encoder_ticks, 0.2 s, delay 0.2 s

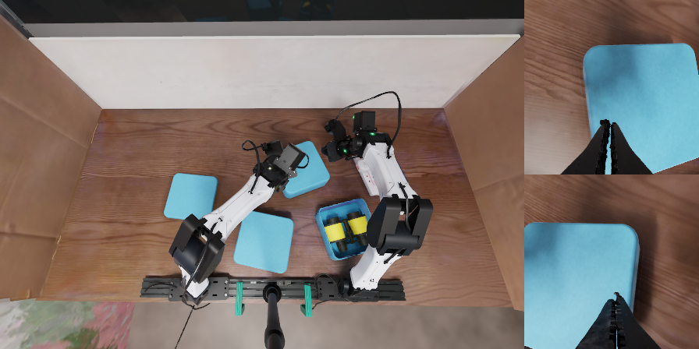R joints -2 116 95 -47 -28 -23, 475 -197 132, 35 43 -83, 48 -84 -24, 0. L joints -41 111 90 -38 -14 -53, 402 -31 143, 55 -12 -83, 19 -94 26, 0. Camera 65 28 898, 38 1 -93, 0 -100 -1
2020,3370,3131,1518,1732,1783,0,1576,3310,3072,1610,1889,1450,0

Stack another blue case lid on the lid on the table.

1996,3417,3087,1600,1760,1768,0,1594,3336,2969,1690,1866,1457,0
